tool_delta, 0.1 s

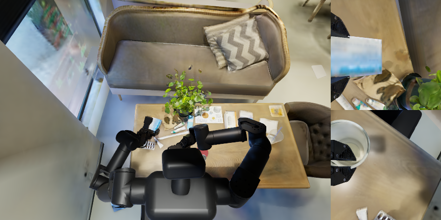R 38 1282 335, -32 93 -20, -51 1 86, 11. L -114 1306 542, 25 77 59, 93 -2 -37, 68. Camera 1398, -2 88 47, 100 2 0

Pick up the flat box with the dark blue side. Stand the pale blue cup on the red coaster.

R442526472499499500489 L507536483479500527493
